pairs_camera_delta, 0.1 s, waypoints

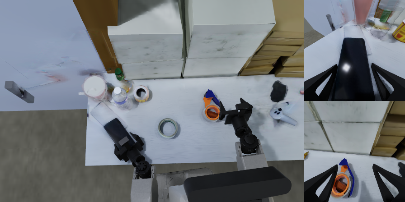R 350 5 1134, -13 -79 60, 99 -14 2, 89. L -136 189 1235, -51 -51 69, 80 -58 16, 89. Camera 1253, 0 -27 -96

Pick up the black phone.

R: position x=+0 y=+0 z=+0 grip=-1 | L: position x=+0 y=+1 z=+3 rotation rx=-0.7 ry=+0.3 rz=+0.7 grip=-41
